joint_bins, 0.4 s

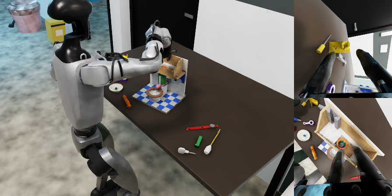R joints -91 -35 55 18 33 68 47, 383 -30 213, 37 33 -87, 89 -39 23, 17. L joints 6 38 7 4 -112 -4 6, 328 324 77, 95 23 -22, 26 -14 96, 51. Camera -293 -829 783, 47 65 -60, 81 -58 0

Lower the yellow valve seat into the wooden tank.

128 128 128 128 128 128 128 62 125 118 139 131 139 139 131 186
